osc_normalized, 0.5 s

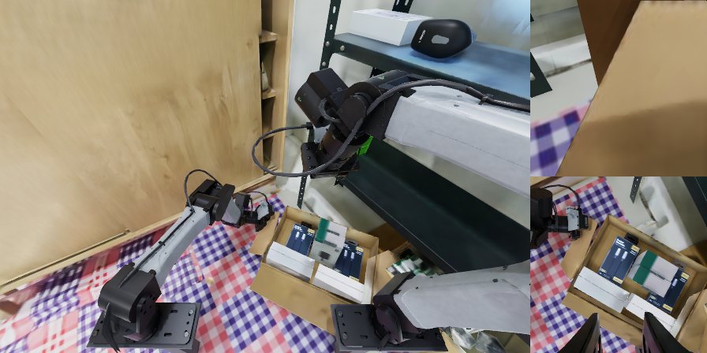R 258 -122 594, 46 1 -89, 10 -99 4, 27. L 448 -38 109, 14 -91 -39, -99 -13 -5, 0. Camera -99 -5 931, 71 1 -70, 1 -100 -1

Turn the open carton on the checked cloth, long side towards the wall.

[-0.027, 0.192, -0.303, -0.035, -0.042, 0.040, 1.00, -0.056, 0.088, 0.331, 0.064, 0.046, 0.025, 1.00]
